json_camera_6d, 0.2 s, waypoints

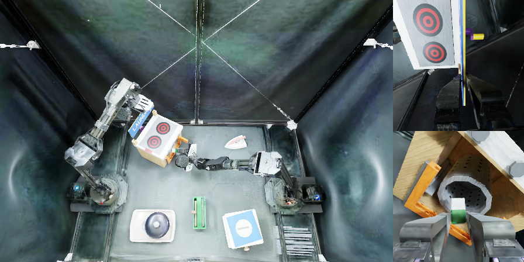R -105 112 1225, -80 -27 53, 20 -96 -19, 19. L -253 -100 1062, 2 40 92, -89 -40 20, 4. Camera 1231, 1 -44 -90
{"right": {"position": [-0.105, 0.112, 1.225], "rotation": [-0.566, 0.051, -0.823, 0.196, -0.961, -0.194], "gripper": 0.019}, "left": {"position": [-0.253, -0.100, 1.062], "rotation": [-0.448, 0.825, -0.344, -0.894, -0.403, 0.198], "gripper": 0.004}}

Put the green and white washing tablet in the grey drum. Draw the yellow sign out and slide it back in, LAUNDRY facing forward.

{"right": {"position": [-0.106, 0.107, 1.224], "rotation": [-0.560, 0.045, -0.827, 0.209, -0.958, -0.194], "gripper": 0.000}, "left": {"position": [-0.256, -0.092, 1.072], "rotation": [-0.459, 0.821, -0.340, -0.888, -0.416, 0.196], "gripper": 0.000}}
